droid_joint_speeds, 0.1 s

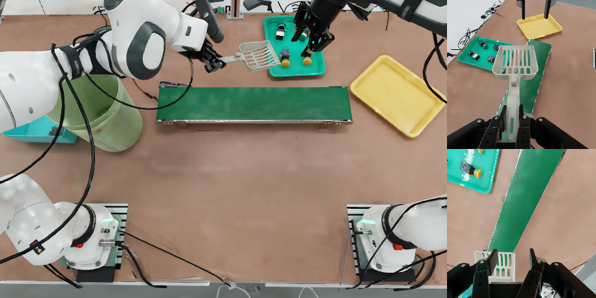R joints 16 3 12 -100 18 105 92, 481 -179 393, -13 27 -95, -92 -39 1, 55. L joints -46 -4 3 -123 -28 146 46, 448 54 371, 18 -53 -83, -94 -35 1, 23. Camera -47 29 1034, 32 2 -95, 0 -100 -2

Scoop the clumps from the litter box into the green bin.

[-0.12, -0.34, -0.12, -0.16, -0.52, -0.19, -0.74, 0.38, 0.61, -0.36, -0.45, -0.13, 1.00, -0.33, -1.91, 1.00]
